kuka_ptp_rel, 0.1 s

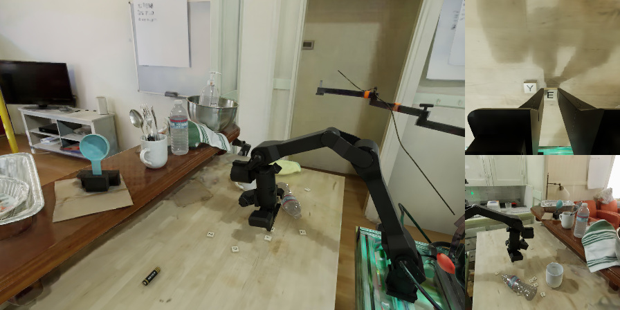R joints -5 121 94 -73 1 -5, 358 -34 27, -17 -1 -99, 0 -100 1, 16. Camera 226 614 536, 35 -85 -39, -92 -40 4

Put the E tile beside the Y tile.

PTP_REL {A1 0.13, A2 0.16, A3 -0.59, A4 0.78, A5 -0.02, A6 0.10}
GRIP(11.9)
